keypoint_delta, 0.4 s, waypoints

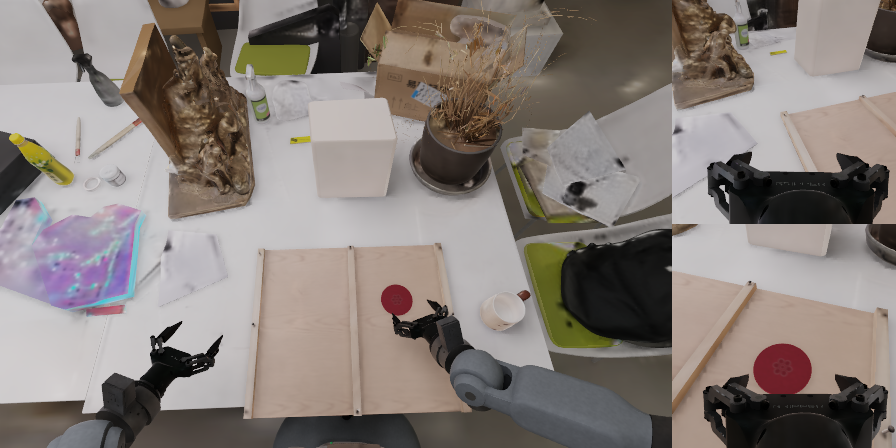R 183 940 235, -24 72 65, 94 1 34, 102. L -316 800 153, 25 58 77, 95 -1 -30, 102. Camera 1000, -1 89 46, 100 2 0

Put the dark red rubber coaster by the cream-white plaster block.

R488508502497498499495498504
